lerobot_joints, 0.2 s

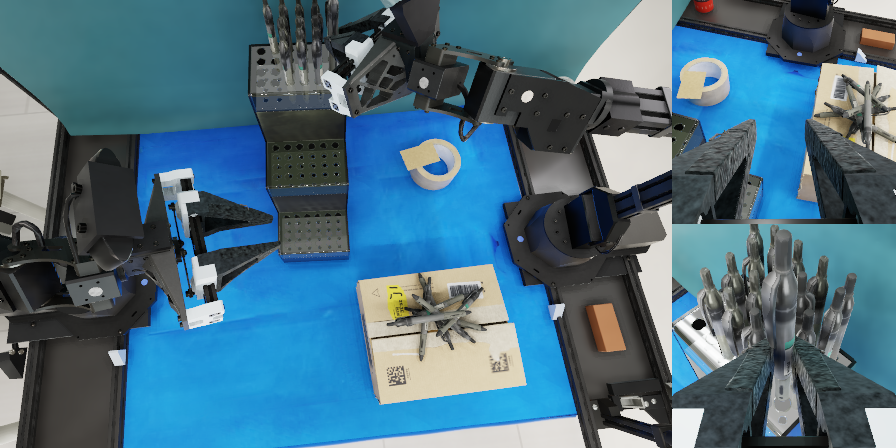R joints -7 -7 -3 -55 50 58, 193 -18 420, 70 62 -35, 66 -75 0, 8. L joints -20 -29 24 51 39 -59, -34 82 400, 18 -92 -34, -97 -22 6, 26. Camera -146 18 779, 29 -3 -96, -11 -99 0
{"right_j1.pos": -7.3, "right_j2.pos": -7.3, "right_j3.pos": -3.3, "right_j4.pos": -54.9, "right_j5.pos": 50.3, "right_j6.pos": 58.4, "right_grip.pos": 14, "left_j1.pos": -20.3, "left_j2.pos": -28.7, "left_j3.pos": 24.3, "left_j4.pos": 51.1, "left_j5.pos": 38.8, "left_j6.pos": -59.2, "left_grip.pos": 47}

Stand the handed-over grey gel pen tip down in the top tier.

{"right_j1.pos": -7.3, "right_j2.pos": -7.4, "right_j3.pos": -1.8, "right_j4.pos": -55.5, "right_j5.pos": 49.6, "right_j6.pos": 59.4, "right_grip.pos": 0, "left_j1.pos": -20.3, "left_j2.pos": -28.7, "left_j3.pos": 24.3, "left_j4.pos": 51.1, "left_j5.pos": 38.8, "left_j6.pos": -59.2, "left_grip.pos": 49}
